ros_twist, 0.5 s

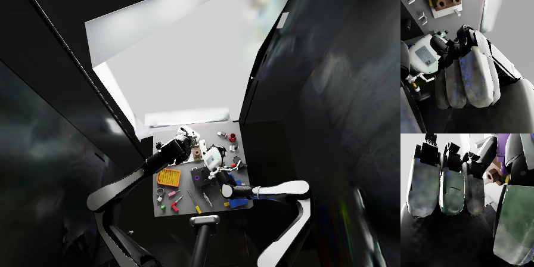R 477 -76 65, 25 17 -95, -81 -50 -30, 12, tips 48 86 67, 52 52 73, 23 78 2, 36 76 -13, 48 75 -28. L 419 75 265, -33 -22 -92, 92 -27 -26, 27, tips 30 -102 65, 35 -52 70, 9 -85 -1, 27 -83 -16, 40 -82 -29. Camera 74 8 1189, 43 0 -90, -4 -100 -2

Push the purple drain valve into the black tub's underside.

right_twist: {linear: {x: -0.054, y: 0.039, z: 0.040}, angular: {x: -0.26, y: -0.28, z: 0.28}}
right_gripper: {position: 0.000}
right_thumb: {thumb_x: 0.000, thumb_y: 0.000, thumb_z: 0.000}
right_index: {index_x: 0.000, index_y: 0.000, index_z: 0.000}
right_middle: {middle_x: 0.000, middle_y: 0.000, middle_z: 0.000}
right_ring: {ring_x: 0.000, ring_y: 0.000, ring_z: 0.000}
right_little: {little_x: 0.000, little_y: 0.000, little_z: 0.000}
left_twist: {linear: {x: -0.044, y: -0.104, z: -0.017}, angular: {x: 0.34, y: 0.14, z: -0.28}}
left_gripper: {position: 0.024}
left_thumb: {thumb_x: 0.000, thumb_y: 0.000, thumb_z: 0.000}
left_index: {index_x: 0.000, index_y: 0.000, index_z: 0.000}
left_middle: {middle_x: 0.000, middle_y: 0.000, middle_z: 0.000}
left_ring: {ring_x: 0.000, ring_y: 0.000, ring_z: 0.000}
left_little: {little_x: 0.000, little_y: 0.000, little_z: 0.000}
